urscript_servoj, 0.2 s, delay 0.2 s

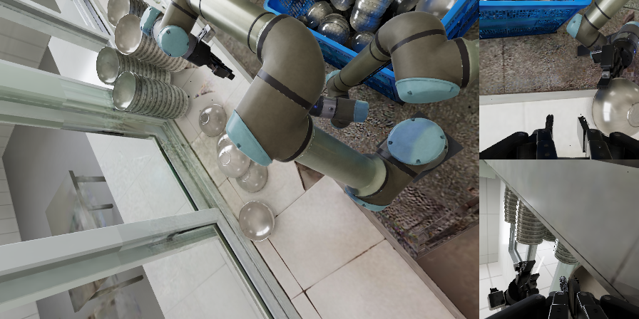R joints 147 -6 55 -256 -107 -23, 421 482 16, 70 57 43, -52 82 -24, 7. L joints 99 -63 66 -75 -87 -80, 564 514 130, -33 0 -94, -94 1 33, 30. Camera -61 319 879, 40 40 -83, -54 -63 -56
servoj([2.5680, -0.1082, 0.9552, -4.4661, -1.8603, -0.3996]) # right
rq_move(236) # right
servoj([1.7265, -1.0989, 1.1568, -1.3126, -1.5185, -1.4048]) # left
rq_move(168) # left

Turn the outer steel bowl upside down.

servoj([2.5676, -0.0685, 0.9081, -4.4721, -1.8575, -0.4158]) # right
rq_move(255) # right
rq_move(170) # left
